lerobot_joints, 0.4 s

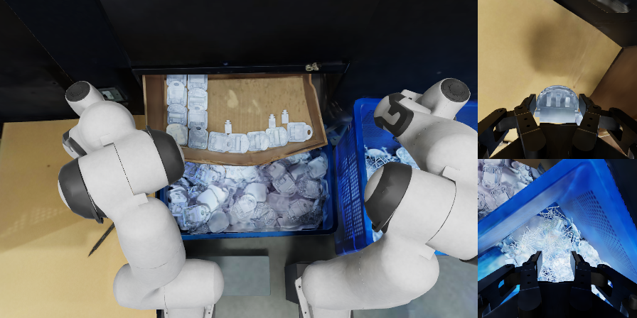R joints 2 7 -31 -135 6 149 -132, 475 -484 606, 12 -7 -99, 79 -60 14, 40. L joints 1 23 27 -126 -20 146 -36, 494 488 524, 3 0 -100, 55 -83 2, 60. Camera 3 51 1622, 35 1 -94, 0 -100 -1
{"right_j1.pos": 2.0, "right_j2.pos": 7.0, "right_j3.pos": -31.0, "right_j4.pos": -134.9, "right_j5.pos": 6.2, "right_j6.pos": 148.6, "right_j7.pos": -131.5, "right_grip.pos": 47, "left_j1.pos": 1.3, "left_j2.pos": 22.9, "left_j3.pos": 26.6, "left_j4.pos": -125.7, "left_j5.pos": -20.1, "left_j6.pos": 146.5, "left_j7.pos": -35.6, "left_grip.pos": 70}

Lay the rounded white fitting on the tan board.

{"right_j1.pos": 2.0, "right_j2.pos": 7.0, "right_j3.pos": -31.0, "right_j4.pos": -134.9, "right_j5.pos": 6.2, "right_j6.pos": 148.6, "right_j7.pos": -131.5, "right_grip.pos": 47, "left_j1.pos": 6.9, "left_j2.pos": 38.3, "left_j3.pos": 21.5, "left_j4.pos": -115.5, "left_j5.pos": -25.0, "left_j6.pos": 144.9, "left_j7.pos": -32.5, "left_grip.pos": 23}
